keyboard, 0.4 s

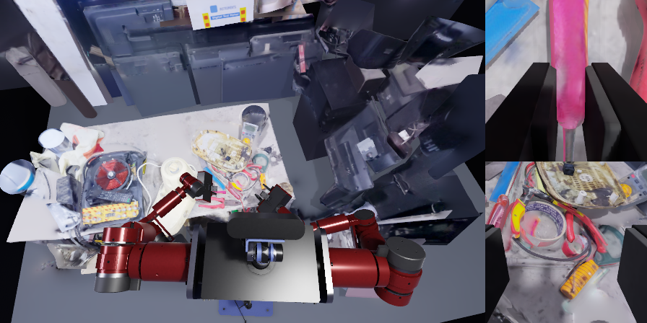R 101 1184 446, -45 53 72, 62 -39 68, 51. L -147 1361 511, 38 92 11, -3 13 -99, 11. Camera 1392, 1 89 46, 100 -1 0

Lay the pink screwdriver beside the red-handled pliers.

R> x1 L> f3 z14
